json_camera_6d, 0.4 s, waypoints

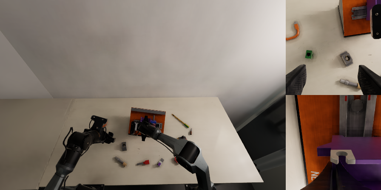R 13 239 903, 3 26 96, 13 -96 26, 4. L -203 210 682, 15 18 97, 95 23 -19, 70. Camera 926, 2 -67 -74
{"right": {"position": [0.013, 0.239, 0.903], "rotation": [-0.991, -0.122, 0.059, 0.133, -0.957, 0.258], "gripper": 0.004}, "left": {"position": [-0.203, 0.210, 0.682], "rotation": [0.261, -0.955, 0.140, 0.954, 0.233, -0.189], "gripper": 0.070}}

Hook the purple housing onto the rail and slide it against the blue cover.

{"right": {"position": [0.013, 0.248, 0.903], "rotation": [-0.991, -0.118, 0.068, 0.132, -0.955, 0.265], "gripper": 0.000}, "left": {"position": [-0.203, 0.210, 0.682], "rotation": [0.261, -0.955, 0.141, 0.954, 0.233, -0.189], "gripper": 0.070}}
